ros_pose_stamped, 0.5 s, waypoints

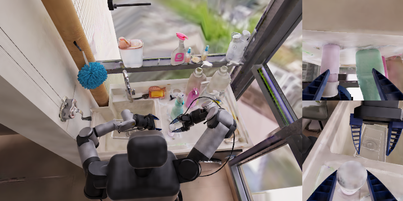R 331 -215 106, -11 82 -57, 98 17 6, 50. L 379 -125 79, 10 -75 -65, 99 15 -2, 77. Camera -138 -32 1265, 52 -3 -85, -8 -100 -1
right_pose: {position: {x: 0.3309, y: -0.2153, z: 0.1062}, orientation: {x: -0.559, y: -0.686, z: -0.319, w: 0.339}}
right_gripper: {position: 0.0503}
left_pose: {position: {x: 0.3789, y: -0.1253, z: 0.0786}, orientation: {x: 0.592, y: 0.690, z: -0.278, w: 0.311}}
left_gripper: {position: 0.0769}

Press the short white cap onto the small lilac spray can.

right_pose: {position: {x: 0.3286, y: -0.2170, z: 0.0900}, orientation: {x: -0.561, y: -0.687, z: -0.317, w: 0.337}}
right_gripper: {position: 0.0306}
left_pose: {position: {x: 0.3789, y: -0.1253, z: 0.0784}, orientation: {x: 0.591, y: 0.690, z: -0.278, w: 0.311}}
left_gripper: {position: 0.0780}
